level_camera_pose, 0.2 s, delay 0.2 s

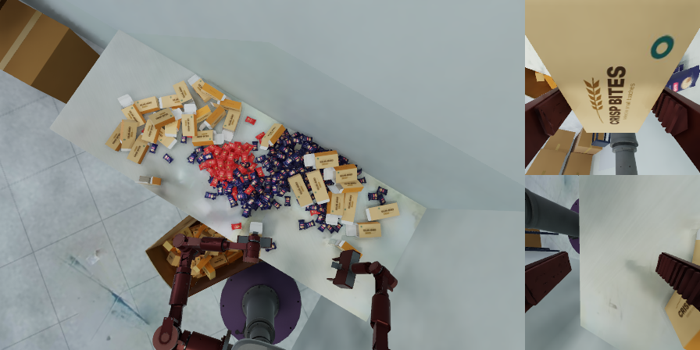R 342 1329 -326, -33 91 -25, 38 37 85, 92. L -42 1381 -213, -2 97 -23, 100 0 -8, 67. Camera 1441, 0 99 11, 100 0 0
R585832169467591475538537585092 L490845197498597477600500492067

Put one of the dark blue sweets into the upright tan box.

R571828174460585467510540591092 L490845197498597477600500492064
